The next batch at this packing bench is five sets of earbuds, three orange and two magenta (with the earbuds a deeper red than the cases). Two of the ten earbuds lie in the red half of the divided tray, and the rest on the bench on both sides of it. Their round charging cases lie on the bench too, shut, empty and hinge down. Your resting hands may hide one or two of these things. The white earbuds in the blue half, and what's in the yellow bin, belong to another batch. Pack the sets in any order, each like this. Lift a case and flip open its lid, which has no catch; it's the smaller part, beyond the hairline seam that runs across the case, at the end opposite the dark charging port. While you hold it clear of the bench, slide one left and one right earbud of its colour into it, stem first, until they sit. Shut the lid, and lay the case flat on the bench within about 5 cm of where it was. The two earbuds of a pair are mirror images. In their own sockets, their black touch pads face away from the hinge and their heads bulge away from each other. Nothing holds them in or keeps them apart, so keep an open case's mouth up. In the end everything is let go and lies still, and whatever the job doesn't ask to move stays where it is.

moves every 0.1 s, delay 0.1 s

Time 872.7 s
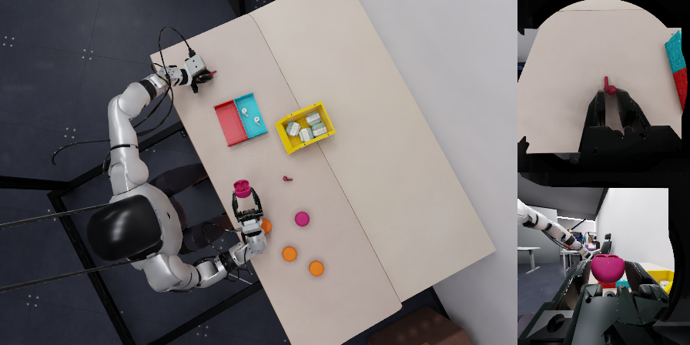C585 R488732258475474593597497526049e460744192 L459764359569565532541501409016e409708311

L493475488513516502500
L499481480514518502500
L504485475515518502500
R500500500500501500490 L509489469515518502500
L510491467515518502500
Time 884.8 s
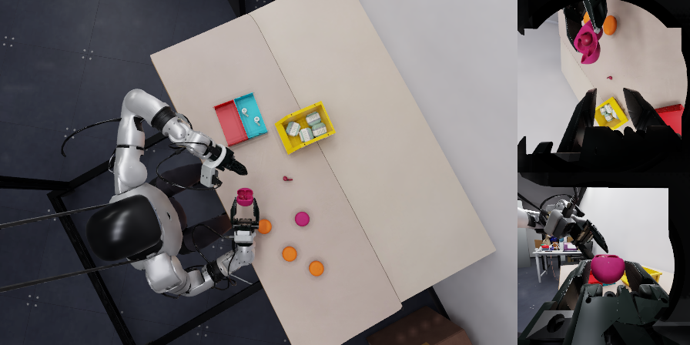C585 R491728251500474596600497500049e451745185 L489730269561570463436571528040e423702312

R504496489 L514507502484483502500
R504495489500501500490 L515508501484483501500
R504495488 L516509501485482501500
R503495488 L516511502485481502500
R504496488 L517510503486481502500
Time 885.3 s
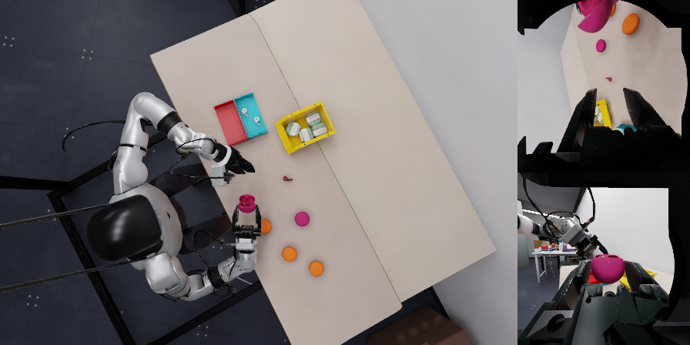C585 R492726246500473596600497499049e451743183 L495735269568563462430571492040e426708311

R504496488 L516511504486481502500
R504496487 L517509504487480501500
R505496487499501501490 L517509504487480501500
R505496487 L517509504487480501500
R504495488 L516509505487480502500
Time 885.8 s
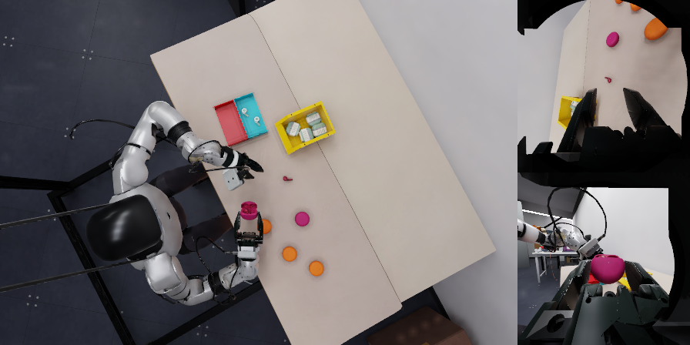C585 R494724242501473596600497499049e452742180 L502741268575559469434562458040e432717308

R504495488 L516509504488480502500
R504496488499501500490 L516509505488479503500
R505496487 L516509506488479503500
R505496487 L516509506489479503500
R505496487500502501490 L516509506489479504500
